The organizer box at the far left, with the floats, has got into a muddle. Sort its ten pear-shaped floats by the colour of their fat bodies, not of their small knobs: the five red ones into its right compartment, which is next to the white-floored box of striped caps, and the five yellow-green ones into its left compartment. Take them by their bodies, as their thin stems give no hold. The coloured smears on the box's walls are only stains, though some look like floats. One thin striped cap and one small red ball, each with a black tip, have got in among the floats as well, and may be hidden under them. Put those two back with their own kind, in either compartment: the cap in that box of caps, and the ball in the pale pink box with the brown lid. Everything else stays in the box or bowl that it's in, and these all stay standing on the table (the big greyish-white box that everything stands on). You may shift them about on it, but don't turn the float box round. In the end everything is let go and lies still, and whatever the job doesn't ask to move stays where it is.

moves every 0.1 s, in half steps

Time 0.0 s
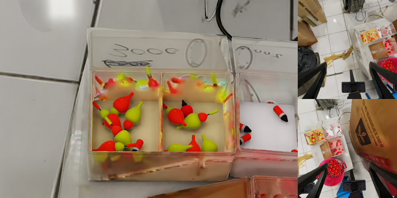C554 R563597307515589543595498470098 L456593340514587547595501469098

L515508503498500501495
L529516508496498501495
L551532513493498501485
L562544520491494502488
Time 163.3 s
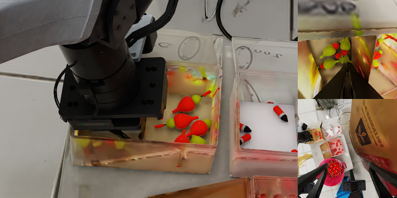C554 R563597307515589543595498470098 L506669365525597506596476490006

L474406490
L469378489
L472368497505502496500
L478370505509502495500
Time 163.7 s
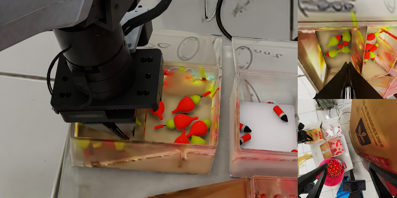C554 R563597307515589543595498470098 L504662363523597503597477491006

L481396505509502495500
L483422501506502495500
L486438501506502495500
L488438504508502494500
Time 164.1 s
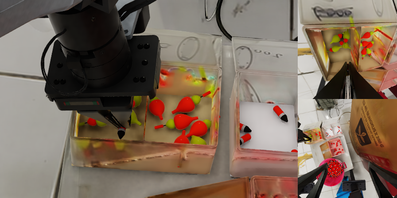C554 R563597307515589543595498470098 L503658362523597501597478490006

L491438507511502494500
L492438509512502493500
L493440511512500493500
L499452511509500493500
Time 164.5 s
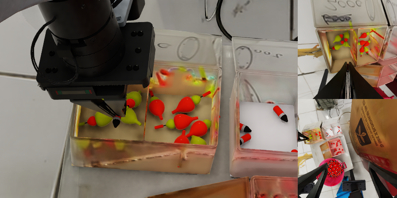C554 R563597307515589543595498470098 L502652363525597505596476489006

L502476506505500496500
hold
L499512496
L499512496
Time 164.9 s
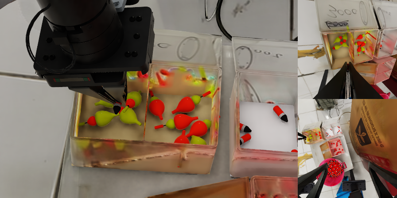C554 R563597307515589543595498470098 L502649363526596506596475489006

L500512497
L500512497
L500512497
L499512498
L499512498
L499510498
L499510498
L500508500
L500508500
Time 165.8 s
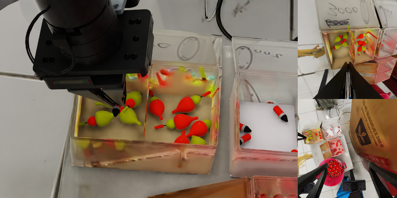C554 R563597307515589543595498470098 L502650363526597506596475489006

L501506502
hold
hold
hold
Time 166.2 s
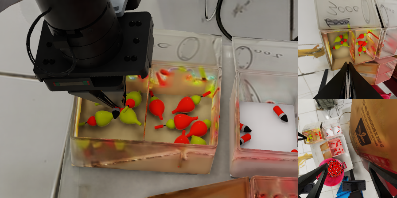C554 R563597307515589543595498470098 L502651363525597505596475489006

hold
L518498501
L537498502502498503500
L564494503504498505500
L586486506507496505500
L589482506508494507500
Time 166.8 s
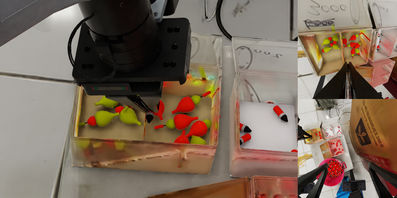C554 R563597307515589543595498470098 L513652363525597506596476488006

L585484504506492508500
L577490503503490510500
L575494502503488513500
L550496502501488512500
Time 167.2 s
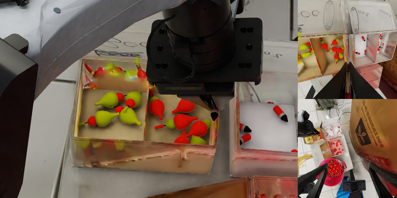C554 R563597307515589543595498470098 L528651364523597509597478488006

L549502497501490512500
L550508499501490512500
L565514502504490512500
L544512498503492510500
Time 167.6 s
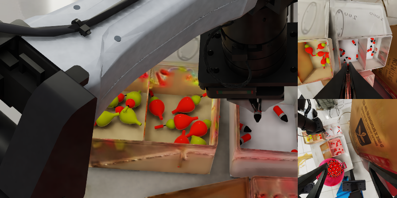C554 R563597307515589543595498470098 L539654365520597511598481490006

L528528493500492513500
L510534497500492513500
L508538507501492512500
L501528507502494509500
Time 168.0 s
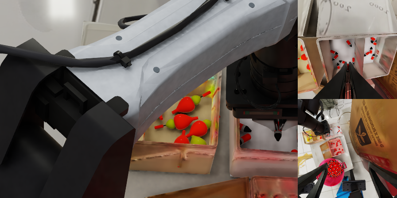C554 R563597307515589543595498470098 L544661364516598510598484492006

L499522508503494508500
L498514507504496505500
L500512510504496505500
L501516507
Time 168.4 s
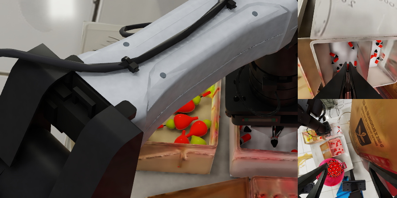C554 R563597307515589543595498470098 L544664365515598510599486493006

L501518507
L498516504
L499512506
L499514506
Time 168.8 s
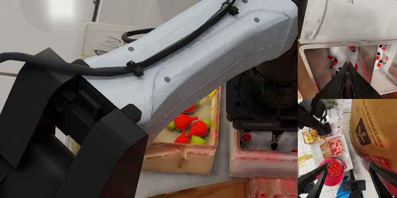C554 R563597307515589543595498470098 L544667365514599509599486493006

L498516504
L499512506502498503514
L498508504502498503510
L498506504502498503506
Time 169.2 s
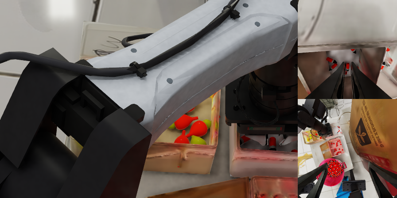C554 R563597307515589543595498470098 L544669365514599509599487493016

L498500504
hold
hold
hold
hold
